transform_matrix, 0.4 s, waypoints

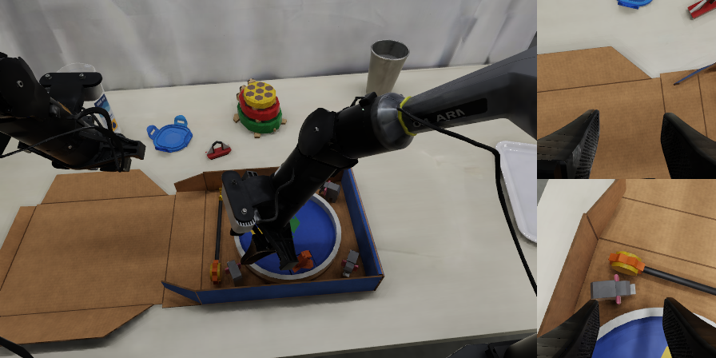R 204 61 79, -15 54 -83, 96 27 0, 45. L 317 259 164, 40 -6 -92, -17 -99 -1, 44. Camera -49 37 548, 63 -4 -78, -9 -100 -2
right matrix: -0.222 0.963 -0.153 0.204 0.797 0.270 0.541 0.061 0.562 -0.002 -0.827 0.079; gripper: 0.045
left matrix: 0.903 -0.167 0.397 0.317 -0.156 -0.986 -0.062 0.259 0.401 -0.006 -0.916 0.164; gripper: 0.044

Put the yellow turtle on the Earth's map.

right matrix: -0.029 0.998 -0.055 0.263 0.838 0.054 0.542 0.056 0.544 -0.031 -0.838 0.099; gripper: 0.053
left matrix: 0.900 -0.173 0.399 0.316 -0.160 -0.985 -0.065 0.259 0.404 -0.005 -0.915 0.163
